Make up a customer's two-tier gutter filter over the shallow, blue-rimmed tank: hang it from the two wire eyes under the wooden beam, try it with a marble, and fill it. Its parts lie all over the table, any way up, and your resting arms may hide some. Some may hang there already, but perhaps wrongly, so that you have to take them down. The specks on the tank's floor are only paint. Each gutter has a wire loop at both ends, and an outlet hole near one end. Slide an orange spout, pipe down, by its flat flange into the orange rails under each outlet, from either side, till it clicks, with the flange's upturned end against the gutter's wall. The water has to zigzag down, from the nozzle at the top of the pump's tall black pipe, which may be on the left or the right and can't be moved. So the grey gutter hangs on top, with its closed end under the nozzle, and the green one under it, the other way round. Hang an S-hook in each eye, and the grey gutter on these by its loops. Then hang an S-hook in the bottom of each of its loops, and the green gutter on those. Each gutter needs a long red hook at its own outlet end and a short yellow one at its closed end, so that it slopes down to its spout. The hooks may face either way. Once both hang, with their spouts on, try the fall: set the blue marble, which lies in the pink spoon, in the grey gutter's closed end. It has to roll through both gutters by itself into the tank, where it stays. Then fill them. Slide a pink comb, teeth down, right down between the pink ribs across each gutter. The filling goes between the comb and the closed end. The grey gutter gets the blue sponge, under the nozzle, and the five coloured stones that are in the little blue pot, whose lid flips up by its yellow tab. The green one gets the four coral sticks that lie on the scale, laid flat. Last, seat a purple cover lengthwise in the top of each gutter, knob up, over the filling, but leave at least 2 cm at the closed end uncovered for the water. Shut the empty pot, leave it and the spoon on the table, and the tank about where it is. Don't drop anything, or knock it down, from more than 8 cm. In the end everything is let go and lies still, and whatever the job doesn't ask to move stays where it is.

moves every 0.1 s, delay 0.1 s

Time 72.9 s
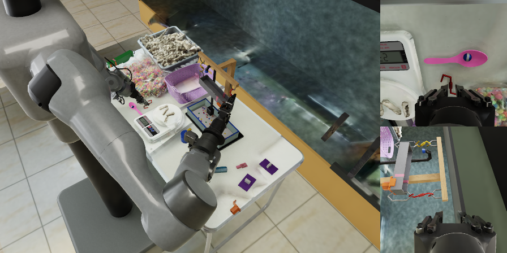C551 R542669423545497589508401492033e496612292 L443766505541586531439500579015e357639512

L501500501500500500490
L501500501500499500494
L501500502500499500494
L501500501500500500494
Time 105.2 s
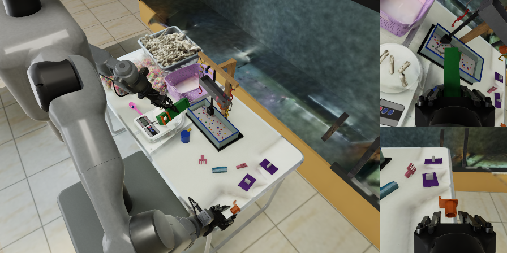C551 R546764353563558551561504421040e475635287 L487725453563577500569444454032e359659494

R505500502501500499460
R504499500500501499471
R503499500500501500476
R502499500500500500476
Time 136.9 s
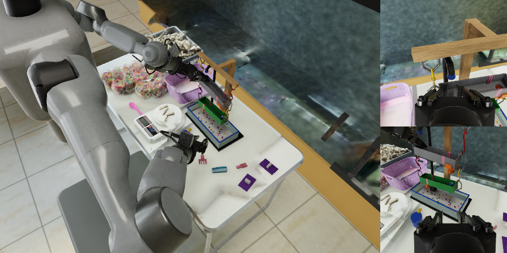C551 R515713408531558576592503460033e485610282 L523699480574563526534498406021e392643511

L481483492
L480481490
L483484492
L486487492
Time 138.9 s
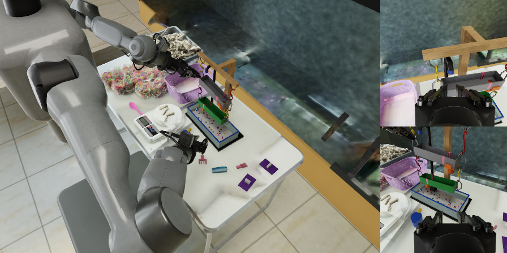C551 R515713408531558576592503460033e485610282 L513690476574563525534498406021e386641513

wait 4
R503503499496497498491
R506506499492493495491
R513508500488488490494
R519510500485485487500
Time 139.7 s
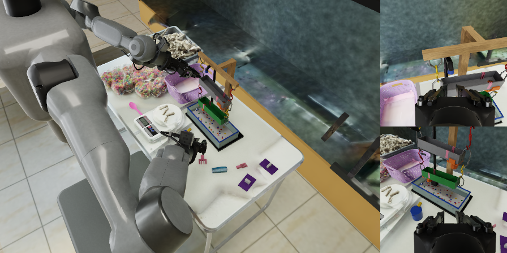C551 R515716407527563573595496468025e486610283 L513690476574563525534498406021e386641513

R522511501483483486500
R523510503483482485500
R523510504483482485500
R521512503482482485500
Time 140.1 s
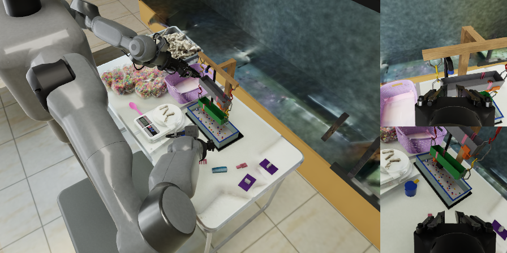C551 R521721406524574563597475493025e487614285 L513690476574563525534498406021e386641513

R521512504482482485500
R520511505483483486500
R520511505483482486500
R520512504482482486500
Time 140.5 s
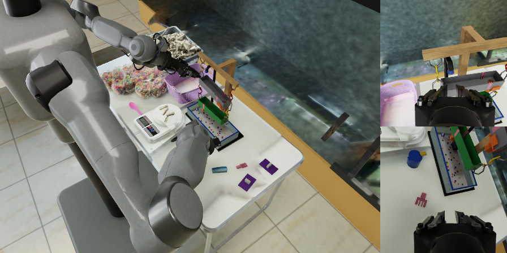C551 R528727405526585545585458532025e491622291 L513690476574563525534498406021e386641513

R521512504482482485500
R519512506482482486500
R518513505482482486500
R519512505482481486500
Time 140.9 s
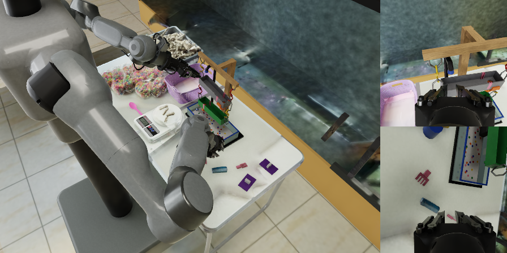C551 R535733405534590528563456564025e496628300 L513690476574563525534498406021e386641513

R518513504482481486500
R519513505482481486500
R517514505482481486500
R518514504482482486500
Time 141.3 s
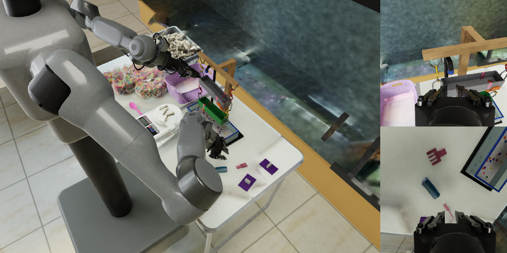C551 R542739405546588515534467588025e502631310 L513690476574563525534498406021e386641513

R516514504482483487500
R515513504483483487500e503515523
R513510505486485489500e500514518
R508511502489489492500
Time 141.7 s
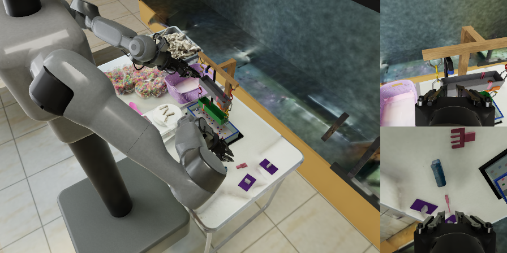C551 R548744405560580507506487599025e505635320 L513690476574563525534498406021e386641513

R506509501492492494500
R506506502493494495500
R505501503496496497500
R502499504
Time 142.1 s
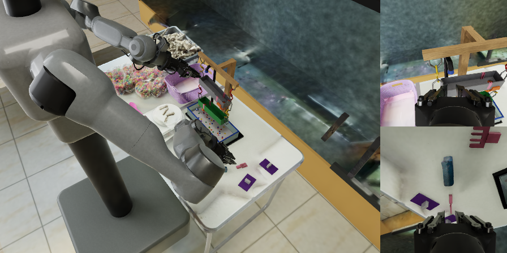C551 R550748405565576504495499600025e505638324 L513690476574563525534498406021e386641513

R502498503
R502498502
R502498502
R502499502
R501499502
R501499501
R501499501
R501499502
R501499502
R501499501
R501499501
R501499501
R501499502
R501499501
R501499501
R501499501
R501499501
R501499501
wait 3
R502509502
R503519503501501500500
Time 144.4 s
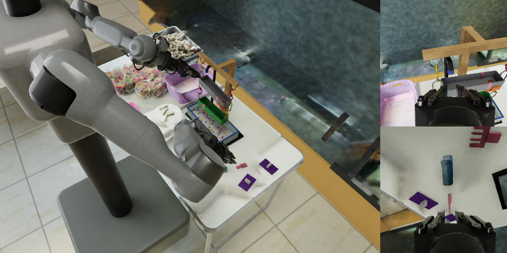C551 R551748406566575505494499600025e505639325 L513690476574563525534498406021e386641513

R504529501
R503534500
R507529500
R509523501
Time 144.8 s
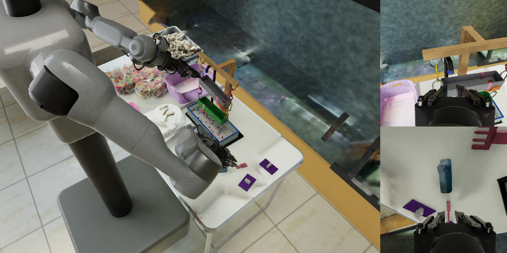C551 R554758407566575505494498600025e504643329 L513690476574563525534498406021e386641513

R509516500
R506512499
R501507499500501501475e495507500
R498504499500501501476e495505498
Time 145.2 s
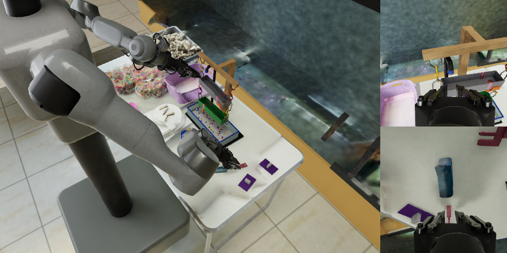C551 R558763407566575505494498600020e503646332 L513690476574563525534498406021e386641513

R497503499500501501485
R498503498499500501493
R498503498499500501493
R498502498499500500493
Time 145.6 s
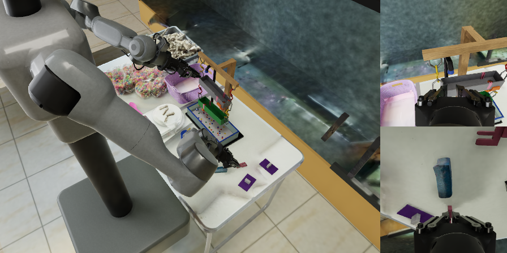C551 R558763408566575505495498600008e502647332 L513690476574563525534498406021e386641513

R498502498
R498502498
R498502498
R498502498
R498502499
R498502499
R498502499
R498502499
R498502499
R498502499
R498491498 L494505494499503498500
R497480498 L488509488499506496500
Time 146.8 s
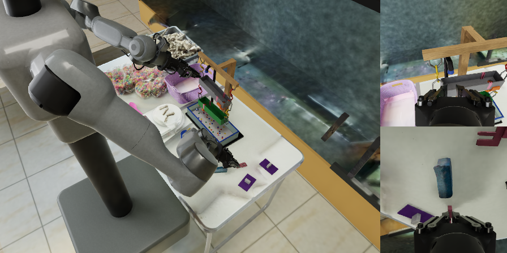C551 R557763407566575504495499600008e502646331 L513690476575562525533497406021e385641513

R494465497503500503493 L477521479500511494500
R492454497505500505493 L473526471500516491500
R483448492511501508493 L476538472499521490500
R475447491515502511493 L485542478499524488500
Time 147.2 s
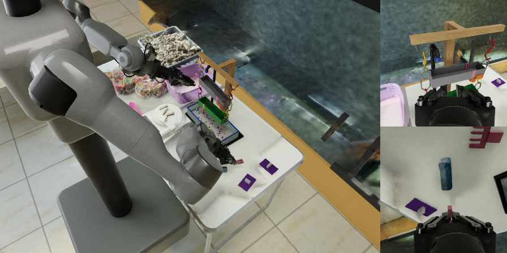C551 R551751406560579508495494600008e504638322 L507696465585551508514493401021e375639515

R476451493520505514493 L497546491500523487500e484504496
R480455499524508516493 L504548497501523487500e498513491
R490462505525510516493 L516544508501520488500
R496469509524510515493 L525540515501518489500
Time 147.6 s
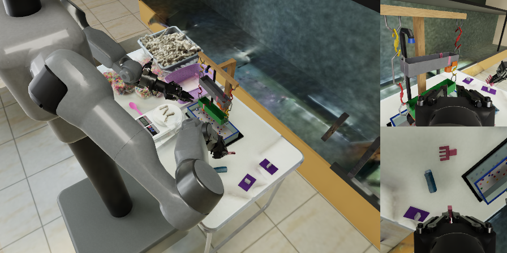C551 R540733407543585530508464593008e501624303 L507710457591532475476492403021e371641513

R498473512524510515493 L528532520502514492500
R497475513525510515493 L526526522502510494500
R499475512525510515493 L520517519501506496500
R499477511524510515493 L515513516502503498500
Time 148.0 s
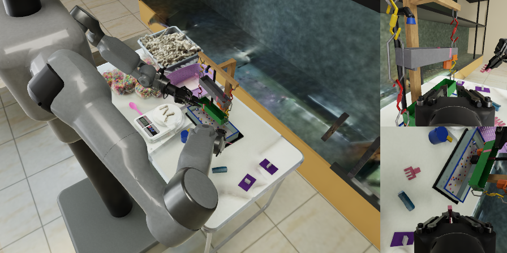C551 R537722414529578556531437571008e497617294 L517720460587521456456496410021e383648508

R499477512524512515493 L508507511e505508492
R497478513524512516493 L504502506e499507494
R495478514523513516493 L500502503
R496477515522515515493 L499502501
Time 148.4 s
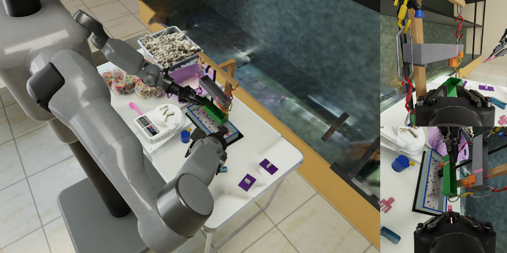C551 R535713420524560576557428539008e494615291 L520722463587520455454498411021e386650506

R493476517521516516493
R490475520520517517493
R491474521519519517493
R489473523518520517493
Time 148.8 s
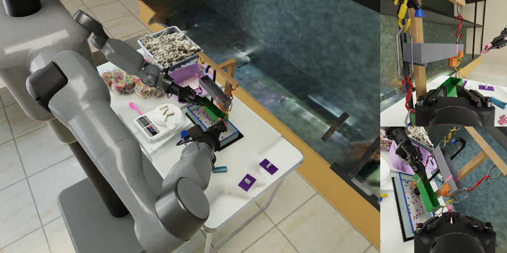C551 R534704426533542584578437501008e493618291 L520722463587520455455498411021e386650506

R488474523517521517493 Le496505496
R488472524516521517493 Le496505495
R488472524515521518493e500527516
R488470525516522518493e500532520
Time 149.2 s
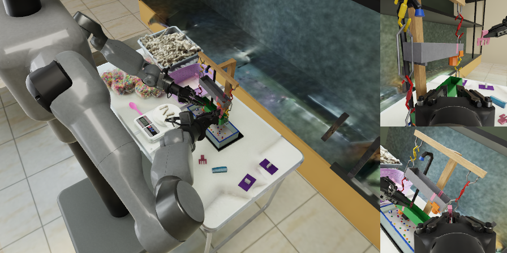C551 R531695432550534579585462463008e491627294 L520723463587520455454498411021e385652505

R489470527516521517493
R489471528516521517493
R500481533513521517493
R507491540511520518493
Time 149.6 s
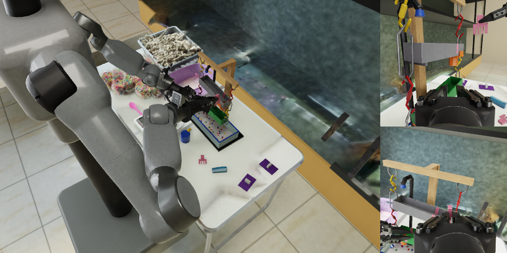C551 R529687440566535567573491432008e490641304 L520722463587520455454498411021e385652505

R517498539508515514493
R520502536506510510493
R520504524503507506493 Le497505496
R515502518502505504493 Le497505495
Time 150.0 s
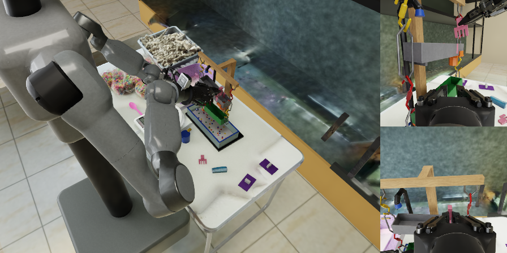C551 R534689452570543556559510420008e487657322 L520723463587520455454498411021e385652504

R509499509501502502493
R505496504
R504496501
R503496500
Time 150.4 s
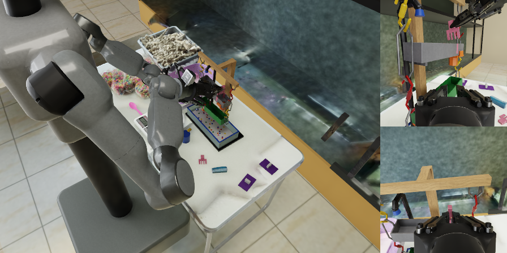C551 R536690455571545555556512418008e487659327 L520723463587520455454498411021e384653504

R503496500
R503496500
R503496500
R503496500
R503497500
R502498500
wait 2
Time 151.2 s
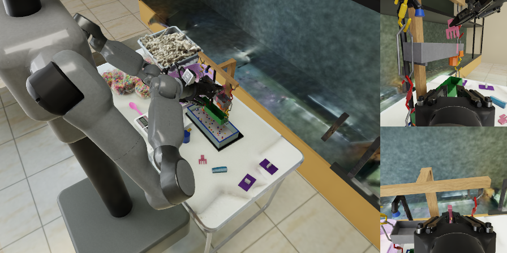C551 R537690455571544555556512418008e487659327 L520723463587520455454498411021e384653504

R501501502
R500504504
R500506505
R499506505501499500493
R500505504
R501506502
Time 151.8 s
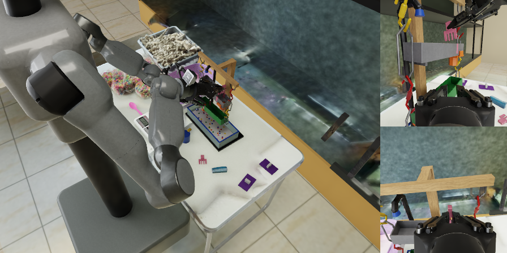C551 R537691457571544556556513418008e487659328 L520723463587520455454498411021e384653504

R502505502
R502504503
R501504503
R499504502
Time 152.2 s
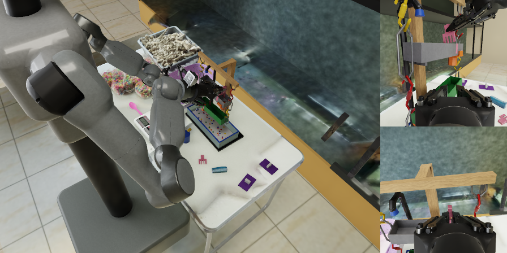C551 R538693457571544556556513418008e487659328 L520723463587520455454498411021e384653504

R498504501
R498504501
R498504500501500499493
R497504500501500498493
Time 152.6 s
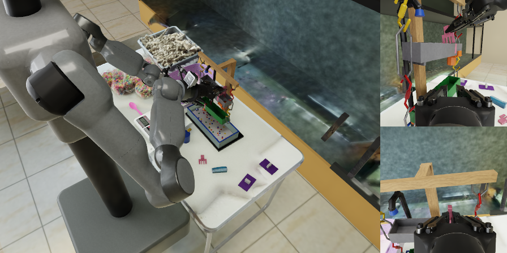C551 R538693458571543556556513418008e487659328 L520723463587520455454498411021e384653504

R496506499501500498493
R496505499501500498493
R496505499501500498493
R496505500502500498493
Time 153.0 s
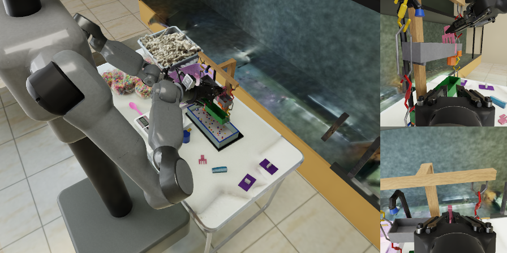C551 R538694457573539556557512418008e486660328 L520723463587520455454498411021e384653504

R496505500
R496506499501500498493
R497504499502500497493
R496506499
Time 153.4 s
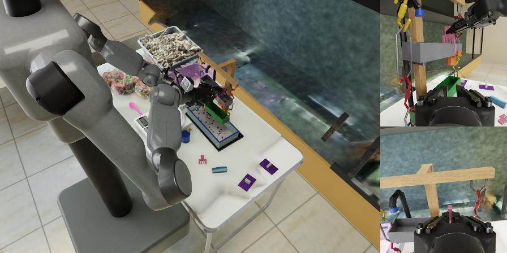C551 R537694457574535557557513419008e485660327 L520723463587520455454498411021e384653504

R496505499501500498493
R497504500502500497493
R496506500
R496506499501500498493
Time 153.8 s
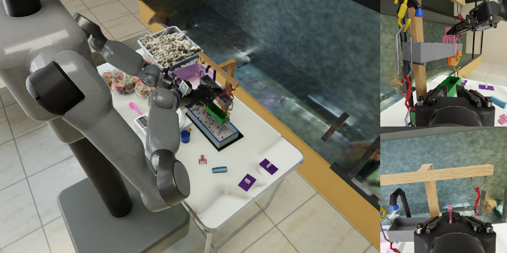C551 R537695457575531558557513419008e484661327 L520723463587520455454498411021e384653504

R496503500502500497493
R495506499501500498493
R496505500501500498493
R496505500502500498493
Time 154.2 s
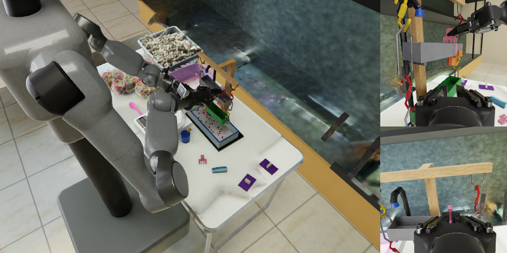C551 R537695457577527558557512419008e483662326 L520723463587520455454498411021e384653504

R496507500
R496509500
R497509500
R497510500
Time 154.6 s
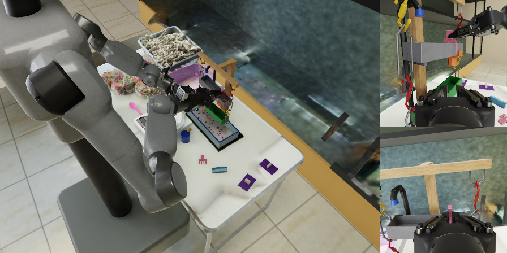C551 R536697457577525558557513419008e482662326 L520723463587520455454498411021e384653504

R497508500
R497505501
R497503501
R497502501
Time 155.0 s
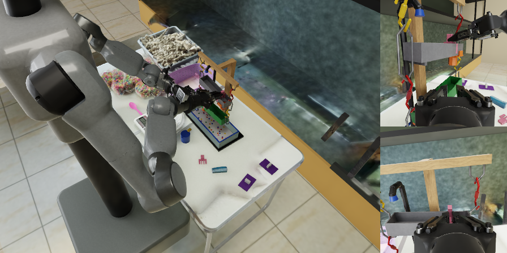C551 R536699457577525558557513419008e482663327 L520723463587520455454498411021e384653504

R497502500
R497502500
R497502500
R497502500
R497502500
R498501501
R499501501
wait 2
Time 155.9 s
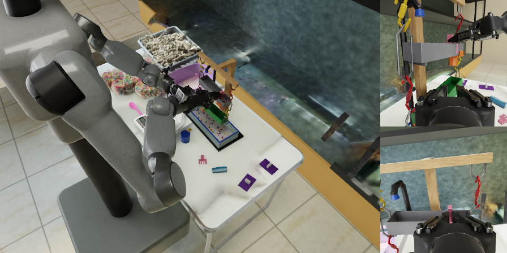C551 R535699457577525559557513419008e481663327 L520723463587520455454498411021e384653504

hold
hold
R500500500500500499514
R500500500500500499510
R500501500500500500508
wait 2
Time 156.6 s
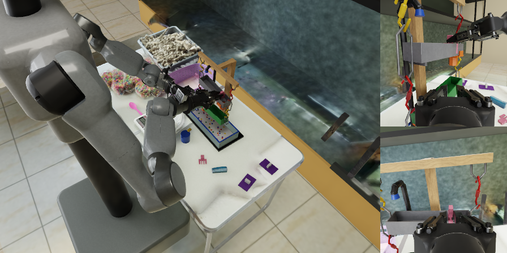C551 R535699457577525559558512419017e481663327 L520723463587520455454498411021e384653504

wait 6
R495494496
R490488492
R484487488
R480489485
R477499479497497501500
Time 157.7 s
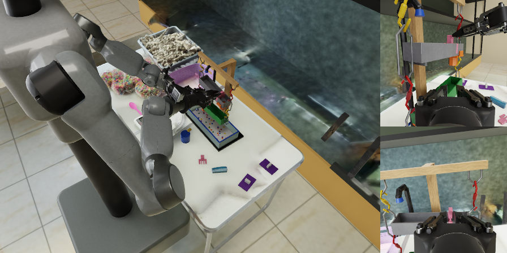C551 R531695454577524558557513419017e481661323 L520723463587520455454498411021e384653504

R477506475495494502500
R485523468490488503533
R491537464486483505533
R499544457483482504524
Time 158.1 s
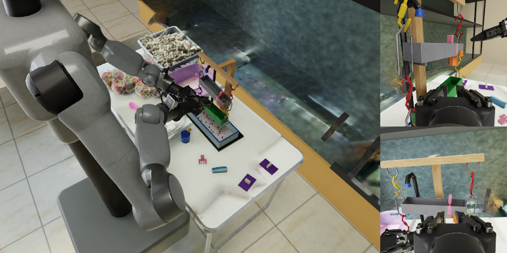C551 R522701445568533566567510426034e482654312 L520723463587520455454498411021e384653504

R500542457483482504507
R500542458483482504500
R503540459484482504500
R503541459484481504500e515461485
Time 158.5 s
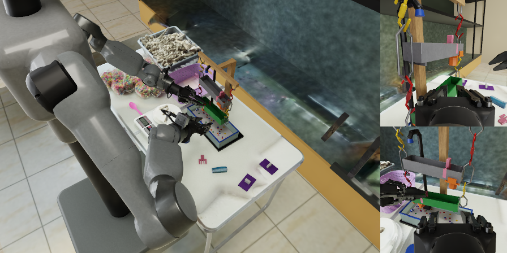C551 R519718431544553572585502447049e489636298 L520723463587520455454498411021e384653504

R504541458483482504500
R505541459483482503500
R504540462485482504500
R504538464486483504500
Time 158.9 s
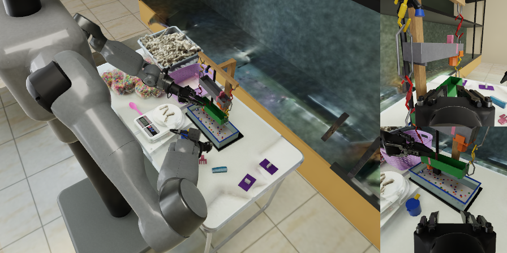C551 R517735417519571567596500472049e493626295 L520723463587520455454498411021e384653504

R505536466486484503500
R504530473488487502500
R504524479491489502500
R502517487494492502500
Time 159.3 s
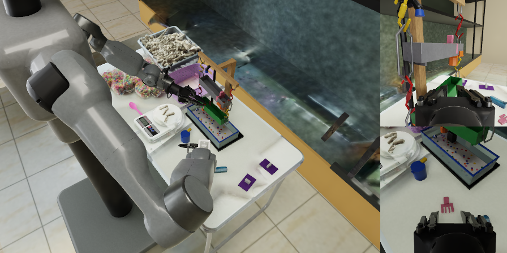C551 R517749404501583556600503494049e495624297 L520723463587520455454498411021e384653504

R504513490495495501500
R502506496497497500500
R502501500
R502499501
